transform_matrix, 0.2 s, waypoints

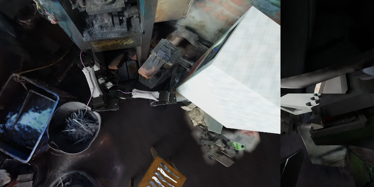R 249 250 173, 84 52 -15, 53 -84 5, 87. L 311 183 197, -6 -43 -90, 85 45 -27, 39. Camera -92 -2 1323, 18 -6 -98, -10 -99 4
right matrix: 0.102 0.534 0.839 0.249 0.118 -0.844 0.523 0.250 0.988 0.046 -0.149 0.173; gripper: 0.087
left matrix: -0.525 0.849 -0.059 0.311 0.781 0.453 -0.431 0.183 -0.340 -0.272 -0.900 0.197; gripper: 0.039

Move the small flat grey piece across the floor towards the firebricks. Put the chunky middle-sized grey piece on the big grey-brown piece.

right matrix: 0.075 0.517 0.853 0.256 0.156 -0.851 0.502 0.248 0.985 0.096 -0.144 0.166
left matrix: -0.506 0.861 -0.052 0.313 0.795 0.442 -0.415 0.184 -0.335 -0.251 -0.908 0.199
